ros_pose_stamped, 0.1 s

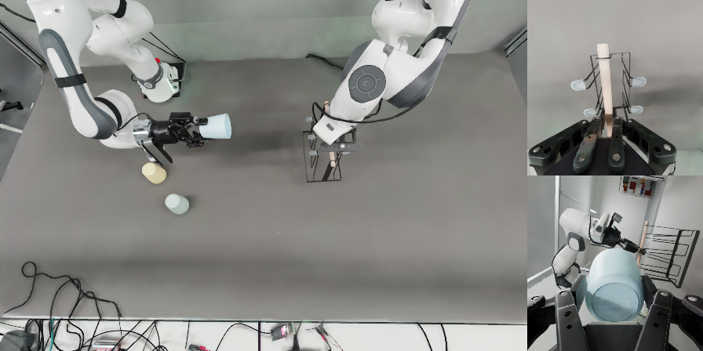R 421 -159 322, 0 100 9, 17 9 -98, 63. L 395 228 235, -25 3 -97, -1 -100 -3, 14. Camera 802 33 940, -34 -4 -94, 0 100 -4
right_pose: {position: {x: 0.4214, y: -0.1590, z: 0.3221}, orientation: {x: -0.673, y: -0.059, z: -0.062, w: 0.735}}
right_gripper: {position: 0.0634}
left_pose: {position: {x: 0.3953, y: 0.2280, z: 0.2354}, orientation: {x: -0.992, y: 0.001, z: 0.126, w: 0.017}}
left_gripper: {position: 0.0143}

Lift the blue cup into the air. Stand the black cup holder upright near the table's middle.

right_pose: {position: {x: 0.4203, y: -0.1589, z: 0.3241}, orientation: {x: -0.670, y: -0.057, z: -0.067, w: 0.737}}
right_gripper: {position: 0.0231}
left_pose: {position: {x: 0.4086, y: 0.1229, z: 0.2461}, orientation: {x: -0.990, y: 0.011, z: 0.142, w: 0.001}}
left_gripper: {position: 0.0000}
